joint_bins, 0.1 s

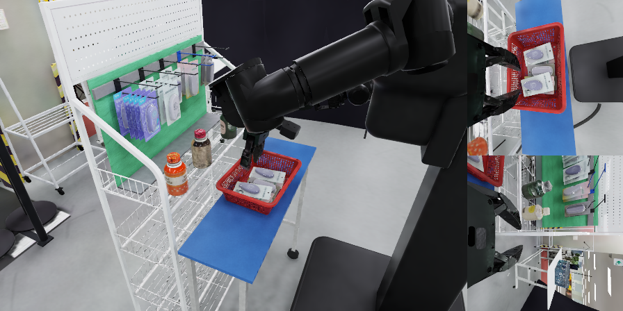R joints 38 -29 0 -116 -27 2 -12, 413 -327 87, 95 0 -30, 0 -100 0, 56. L joints -65 33 -100 -102 -41 -17 -69, 369 51 13, 14 -2 -99, 10 99 -1, 54. Camera 50 872 618, 36 -76 -54, -91 -42 0

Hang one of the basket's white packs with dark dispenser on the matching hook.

128 128 128 128 128 128 128 160 129 126 127 136 131 124 130 156
